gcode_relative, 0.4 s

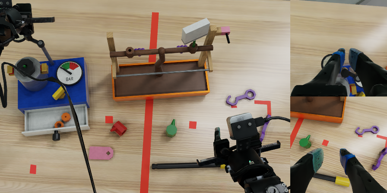R 253 -176 149, 74 22 -64, 28 -96 1, 23. L 469 275 218, 63 5 -77, 8 -100 0, 7. Camera 54 -15 910, 33 2 -94, 6 -100 0

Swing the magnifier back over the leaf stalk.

T1 G91 G1 X0.0 Y0.0 Z0.0 A0.0 B0.0 C0.0 S22.4
T2 G91 G1 X-9.4 Y2.6 Z-16.5 A-0.2 B0.3 C2.3 S6.5
